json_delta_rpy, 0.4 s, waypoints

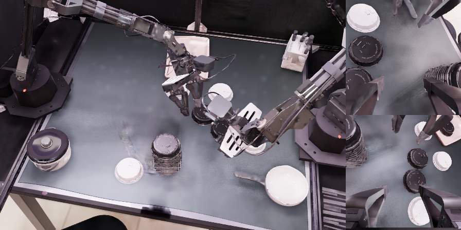R -100 -153 113, 47 43 -77, 86 -42 29, 54. L -37 -53 116, -48 -43 -76, -86 41 32, 54. Camera -718 -121 982, 59 11 -80, 18 -98 0

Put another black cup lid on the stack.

{"right": {"position": {"x": 44.4, "y": -62.0, "z": -48.2}, "rotation": {"roll": -0.8, "pitch": -0.5, "yaw": -4.4}}, "left": {"position": {"x": 49.9, "y": -38.5, "z": -47.6}, "rotation": {"roll": 0.9, "pitch": 0.6, "yaw": -4.6}, "grip": 0.99}}
